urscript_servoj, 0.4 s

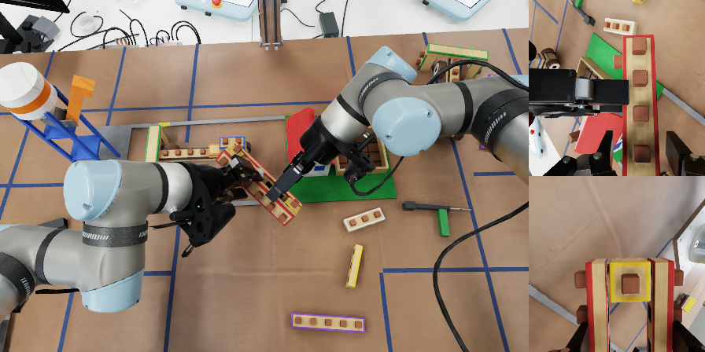R joints 96 -72 98 -90 -49 120, 447 -11 184, -41 63 -66, -65 31 69, 67. L joints -97 -87 -130 -25 57 134, 449 40 213, 31 -59 -75, -40 63 -66, 47. Camera 192 -19 828, 41 5 -91, 0 -100 -5
servoj([1.6762, -1.2530, 1.7190, -1.5632, -0.8591, 2.0952]) # right
rq_move(59) # right
servoj([-1.6896, -1.5236, -2.2776, -0.4425, 1.0024, 2.3395]) # left
rq_move(118) # left

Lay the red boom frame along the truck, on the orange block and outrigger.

servoj([1.6763, -1.2530, 1.7159, -1.5627, -0.8610, 2.0946]) # right
rq_move(175) # right
servoj([-1.6573, -1.4599, -2.2798, -0.5230, 0.9881, 2.3740]) # left
